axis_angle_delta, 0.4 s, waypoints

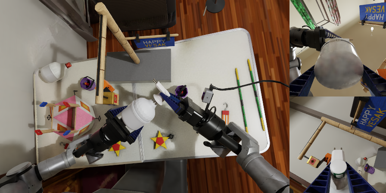R 366 -151 307, 60 74 30, 45 -1 -89, 32. L 282 -35 262, 52 -80 31, 75 59 28, 94. Camera 284 -201 903, 11 19 -98, 0 -98 -19

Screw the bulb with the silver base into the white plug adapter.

right position: 0.0 0.0 0.0; rotation: 0.47 -0.84 -0.26 0.1; gripper: 0.0
left position: 0.5 -0.7 0.3; rotation: -0.45 -0.80 0.39 0.3; gripper: 5.4
